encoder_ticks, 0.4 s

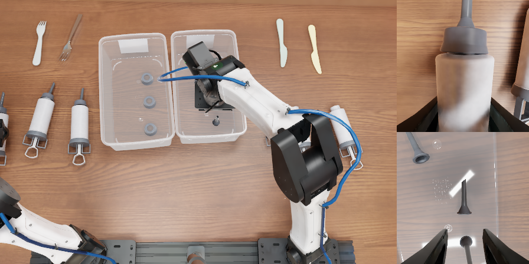R joints 33 121 93 -53 11 31, 389 -50 60, 23 -9 -97, -2 -100 9, 38. L joints 48 110 75 -42 14 46, 298 515 57, 32 -1 -95, -1 -100 0, 43. Camera 22 35 892, 32 -4 -95, -1 -100 4
2420,3426,3103,1444,2178,2406,38,2595,3303,2897,1573,2206,2577,43

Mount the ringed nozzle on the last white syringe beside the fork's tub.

2420,3426,3103,1444,2178,2406,37,2562,3367,2935,1547,2145,2554,36
